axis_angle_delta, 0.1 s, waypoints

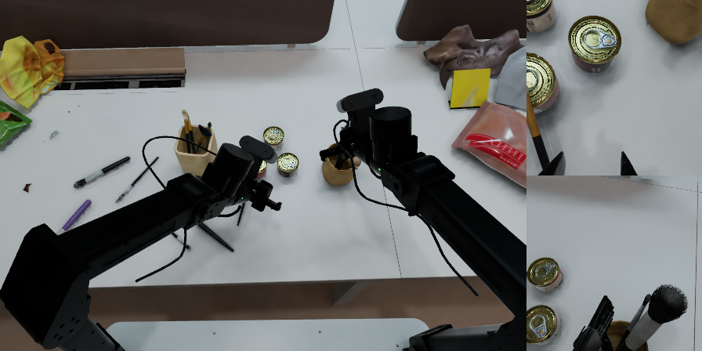R 426 -167 189, 77 25 -59, 30 -95 -2, 5. L 348 10 94, 45 -46 -77, -57 -81 15, 31. Camera -10 7 849, 45 0 -89, -1 -100 0

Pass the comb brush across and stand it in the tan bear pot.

right position: 1.0 -0.5 -2.5; rotation: -0.22 0.90 -0.37 3.8; gripper: 0.1
left position: 0.0 2.4 -1.4; rotation: 0.59 0.67 0.45 20.3; gripper: 3.2
